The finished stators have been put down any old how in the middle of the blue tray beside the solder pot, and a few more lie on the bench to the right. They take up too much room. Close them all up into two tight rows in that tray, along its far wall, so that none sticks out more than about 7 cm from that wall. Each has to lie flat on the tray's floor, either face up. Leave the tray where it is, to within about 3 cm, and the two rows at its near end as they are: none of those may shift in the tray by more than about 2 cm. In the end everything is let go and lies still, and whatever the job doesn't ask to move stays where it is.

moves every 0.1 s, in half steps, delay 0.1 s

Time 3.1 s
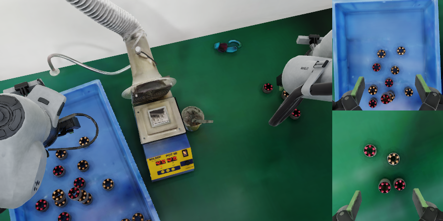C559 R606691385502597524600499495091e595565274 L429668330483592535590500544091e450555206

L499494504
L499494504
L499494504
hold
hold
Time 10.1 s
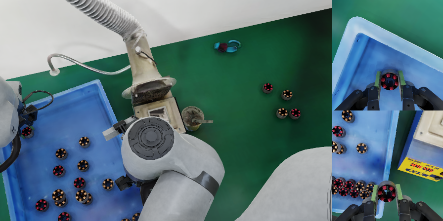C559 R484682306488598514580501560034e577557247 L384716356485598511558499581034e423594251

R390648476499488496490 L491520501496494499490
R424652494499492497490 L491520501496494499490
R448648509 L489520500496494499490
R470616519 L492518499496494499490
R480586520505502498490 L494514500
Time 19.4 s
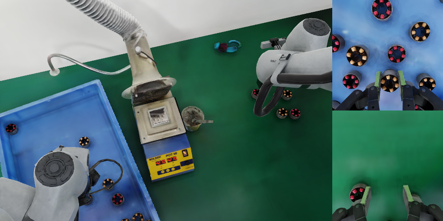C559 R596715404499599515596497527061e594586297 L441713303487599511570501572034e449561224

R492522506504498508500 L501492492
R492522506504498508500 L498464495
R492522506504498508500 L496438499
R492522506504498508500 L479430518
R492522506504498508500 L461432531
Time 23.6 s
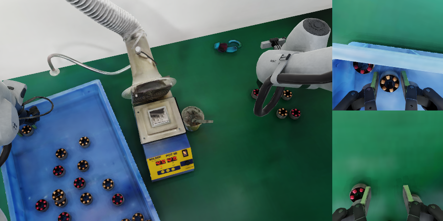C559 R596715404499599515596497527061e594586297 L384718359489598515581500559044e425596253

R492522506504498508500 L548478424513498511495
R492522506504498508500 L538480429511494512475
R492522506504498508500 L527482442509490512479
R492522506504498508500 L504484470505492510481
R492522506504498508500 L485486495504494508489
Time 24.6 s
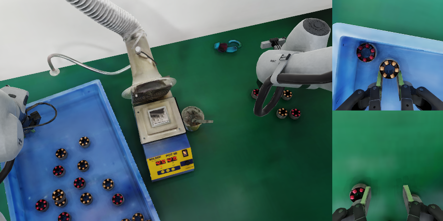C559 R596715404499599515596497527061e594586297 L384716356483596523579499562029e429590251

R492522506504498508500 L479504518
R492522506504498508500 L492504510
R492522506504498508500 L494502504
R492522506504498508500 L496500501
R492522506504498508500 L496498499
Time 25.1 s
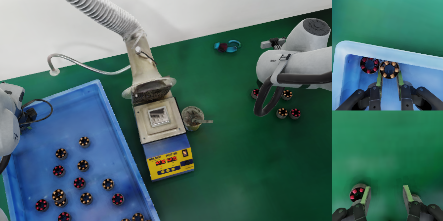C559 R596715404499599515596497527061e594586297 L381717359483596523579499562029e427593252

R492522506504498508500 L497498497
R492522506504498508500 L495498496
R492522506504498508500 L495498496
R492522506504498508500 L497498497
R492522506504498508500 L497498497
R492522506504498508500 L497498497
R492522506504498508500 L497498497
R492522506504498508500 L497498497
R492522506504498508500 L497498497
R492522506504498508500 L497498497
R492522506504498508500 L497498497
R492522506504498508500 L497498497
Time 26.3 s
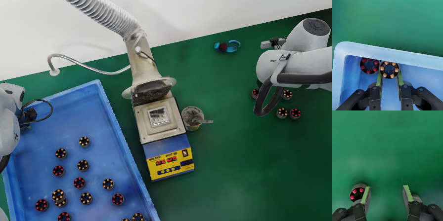C559 R596715404499599515596497527061e594586297 L381717359483596523579500561029e427594252

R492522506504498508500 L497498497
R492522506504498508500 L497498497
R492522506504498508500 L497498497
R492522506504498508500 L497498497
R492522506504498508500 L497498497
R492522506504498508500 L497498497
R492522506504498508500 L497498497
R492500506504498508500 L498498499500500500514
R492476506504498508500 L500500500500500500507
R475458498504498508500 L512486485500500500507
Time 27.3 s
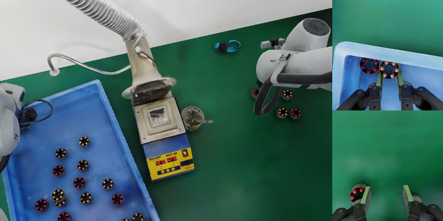C559 R596715404499599515596497527061e594586296 L380717359483596522579500561037e427593252

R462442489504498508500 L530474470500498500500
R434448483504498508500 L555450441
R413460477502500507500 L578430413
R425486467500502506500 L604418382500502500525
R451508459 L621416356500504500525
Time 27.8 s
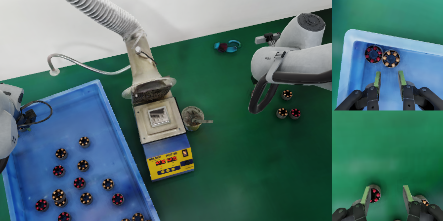C559 R586711405497599517596498528061e592584295 L385710352482596521579501561038e430585246

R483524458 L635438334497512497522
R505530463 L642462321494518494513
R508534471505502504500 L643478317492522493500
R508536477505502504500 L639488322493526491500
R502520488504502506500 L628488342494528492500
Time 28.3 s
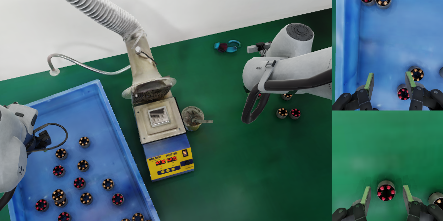C559 R584717399498599514596498528061e590585295 L404704328486598517583502556060e438568232

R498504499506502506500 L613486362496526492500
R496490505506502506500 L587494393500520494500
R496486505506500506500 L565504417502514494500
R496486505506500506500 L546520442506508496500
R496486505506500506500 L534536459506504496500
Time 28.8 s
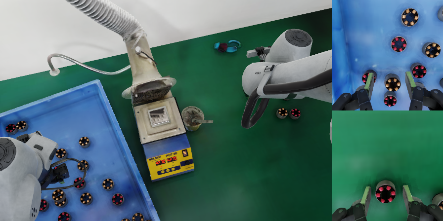C559 R585720398498599514596498528061e589586296 L420705307491599512589503545060e443560220

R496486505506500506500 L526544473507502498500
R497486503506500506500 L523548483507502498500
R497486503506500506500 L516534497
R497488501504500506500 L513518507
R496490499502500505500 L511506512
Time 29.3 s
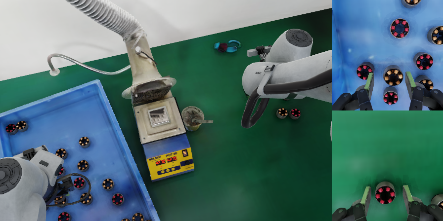C559 R585719399498599515596498527061e590586296 L423711301492599513590501544060e442561221

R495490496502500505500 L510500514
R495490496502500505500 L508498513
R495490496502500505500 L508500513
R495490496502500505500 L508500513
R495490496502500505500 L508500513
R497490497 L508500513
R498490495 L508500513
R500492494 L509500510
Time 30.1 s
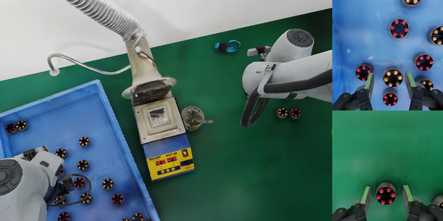C559 R584719399497599516596499527061e590586296 L423711301492599514590501544060e442561222

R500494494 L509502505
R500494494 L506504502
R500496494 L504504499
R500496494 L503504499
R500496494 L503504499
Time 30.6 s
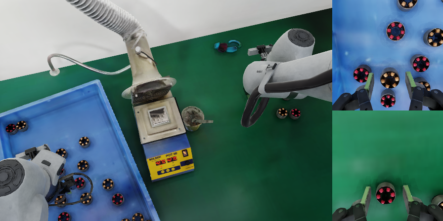C559 R584719399496599516596499527061e591585295 L424711303492598516590500543060e443561222

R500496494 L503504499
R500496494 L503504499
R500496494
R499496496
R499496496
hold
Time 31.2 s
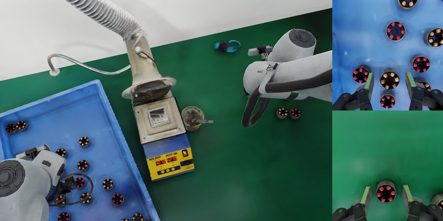C559 R584718398496599516596500527061e591585295 L424712303492598516590500543060e443561223

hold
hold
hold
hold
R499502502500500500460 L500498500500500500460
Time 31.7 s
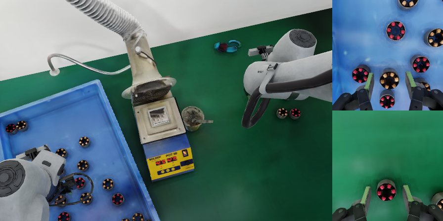C559 R584718398496599516596500527061e591584295 L424712302492598516590500544060e443561223

R499502502500500500460 L500498500500502500460
R499502502500500500460 L500498500500502500460
R499502502500500500460 L500498500500502500460
R501502503500500500463 L500498500500502500462
R501502503500500500466 L500498500499502502465
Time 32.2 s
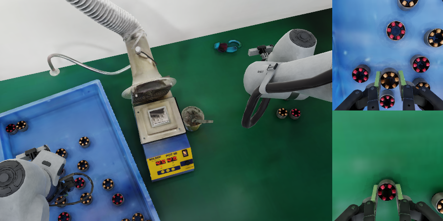C559 R584718398496599516596500527034e591584295 L424712302492598516590500544035e443561223

R501502503500500500466 L500498500499502502466
R499502502500500500466 L500498500499502502466
hold
hold
hold
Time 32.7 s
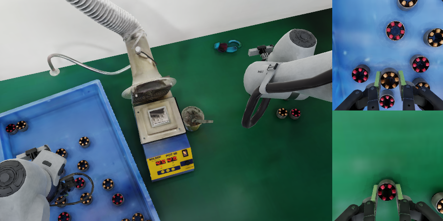C559 R584718398496599516596500527034e591584294 L424712303492598516590500544035e443561223

hold
R501472503 L494476506
R501442503 L488452515
R496392488 L463450561498496499490
R491350467498496499490 L439454606498492499490
R467342431496492499490 L418470647498488499490
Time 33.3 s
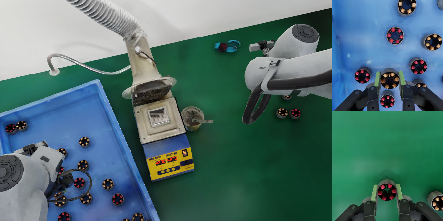C559 R583709400495598519596500528034e591579290 L421706308491598516589501545035e443562224

R444348400496488499490 L409490672497486497490
R408388372495486496490 L407512685495486496490
R383424357494484494490 L406526692496486494490
R368450351494486494490 L407548690496484494490
R364462352496488494490 L408564686496484494490
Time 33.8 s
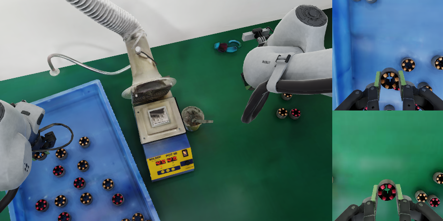C559 R568688386492598518593501536034e590566274 L406701334488598516585502552035e439569233

R367462360498490495490 L422576661496486494490
R371458367500490494490 L433584640498488495490
R374458370500492494490 L453580602498490493490
R376460371502492494490 L468570571498492493490
R379466368501492496490 L480558546498494493490
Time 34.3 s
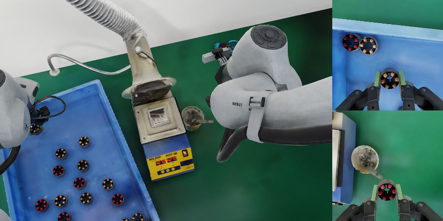C559 R536682359490598515589502546034e586558259 L394713358487598514582502557035e433588251

R382470365501492496490 L487548529498494493490
R380476371502492494490 L493532519498494493490
R377478380502492494490 L495522513498494493490
R364484399502492494490 L495514507498494493490
R353488418502492494490 L496510505498494493490
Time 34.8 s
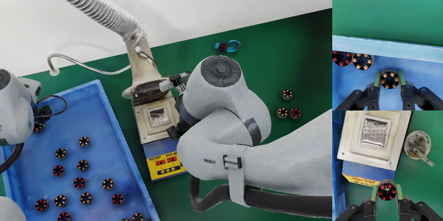C559 R510679334488598514584502554034e583556250 L392717361487598515582503557035e431595255

R342498442502492494490 L497512503498494493490
R331508461500492494490 L497512501498494493490
R323534490500492494490 L499512502498494493490
R317556514498492493490 L499512502498494493490
R325590533498492493490 L499512502498494493490
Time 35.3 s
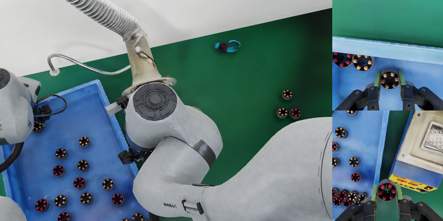C559 R483678322487598515579502561034e575559252 L392717362487598515582502557035e431595255

R332616544498492493490 L499512502498494493490
R363638545498496493490 L499512502498494493490
R390650542501498492490 L497512501498496493490
R426646535503502492490 L497510503
R448634533506502496490 L499510502
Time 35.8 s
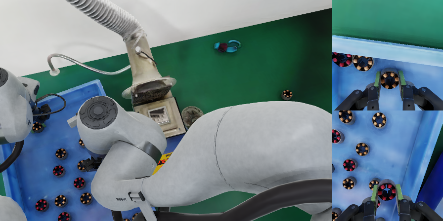C559 R459698324487599510575503566034e557574267 L392718362488598514581501559035e431596255

R467604528508504496490 L502510501
R478576526508504496490 L504510499
R483554524508504496490 L504510499
R486540522508504496490 L504510499
R488528521508504496490 L504510499
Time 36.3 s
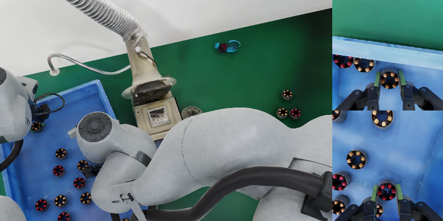C559 R455715325487599510574503567034e549585273 L391718362489598514581501559035e430596255

R491520520508504496490 L504510499
R493514521508504496490 L504510499
R493512519510504497490 L504510499
R493510519510504497490 L504510499
R494512517508504496490 L504510499
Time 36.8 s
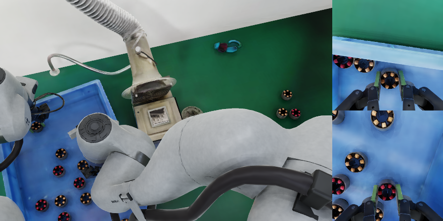C559 R455716325487599510574503567034e548587274 L391718362489598514580500559035e430596255

R497512516508504496490 L504510499
R497512516508504496490 L505510498
R497512516508504496490 L505510498
R497512516508504496490 L505510498
R497512516508504496490 L505510498
R495512513505504498490 L505510498
R494508511 L505510498
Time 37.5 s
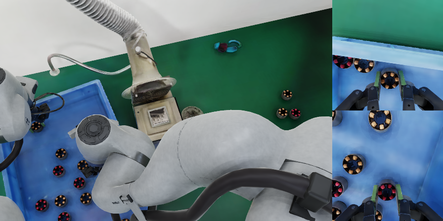C559 R455717326488599512575501566034e548587274 L391718362489598514580500559034e430596255

R495506507 L505510498
R498506506 L505510498
R501506504 L505510498
R501506503 L505510498
R501506503 L505510498
R501506503 L505510498
R501506503 L505510498
R501506503 L505510498
R501506503 L505510498
R502506501 L505510498
R502506501 L505510498
R504506501 L505510498
R502506501 L505510498
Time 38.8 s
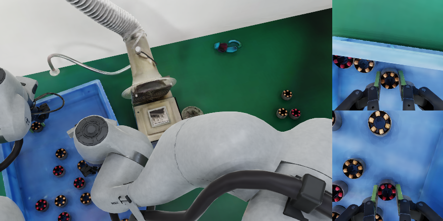C559 R454717327488598513576500565034e547588273 L391718362489598514580500559034e430596255

R502502501500500500514 L503502499500502500515
R501498498500500500512 L500496500500500500515
R503470499500500500512 L513488481505500504515
R504442501500500500505 L525480464508500507510
R508396501500500500514 L536478451514500509491
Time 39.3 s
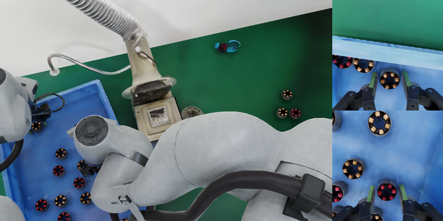C559 R453717328488598513576500565046e547587273 L392718362489598514580500559049e430596255

R515356499498500499515 L544474435515500512490
R562332486497504497514 L533472437512496513468
R604326471494510498500 L521472446510494514477
R658348461492512497500 L500476470507494511479
R700374452491514495500 L483480494506496508487
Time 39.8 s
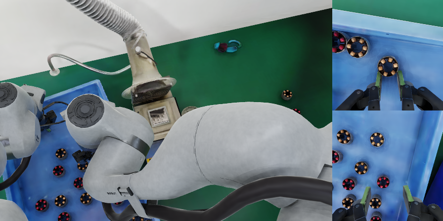C559 R456695331487598517578500562061e555577268 L397719358486597521580499560027e434591253

R725404457491514495500 L466480511504498508500
R734426462493514495500 L453480524504498508500
R735452484494514498500 L448482533504500506500
R731470506496514499500 L447488536
R721484530497514501500 L459492526
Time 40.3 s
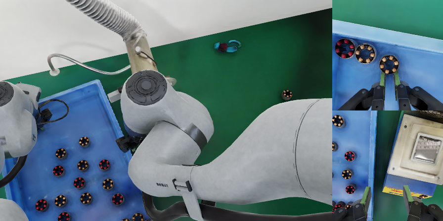C559 R490680333491598516585499552061e574560256 L392717360484596523578499562018e434592253

R710492547497514501500 L477494517
R694498564497514503500 L502482494
R681502577499514504500 L515468476
R672506582499514504500 L545450450
R670512584499514504500 L575434425
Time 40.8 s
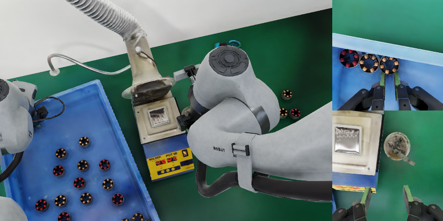C559 R528680348495599516591498541061e585556252 L390717361484596522578499562018e433592254

R666516582498514506500 L615432397501502504540
R665524584498514506500 L642436374501502504540
R662528587498512506500 L660450361497506503539
R660528593499512504500 L666460355496512501530
R658528599501514504500 L662466354494516498521
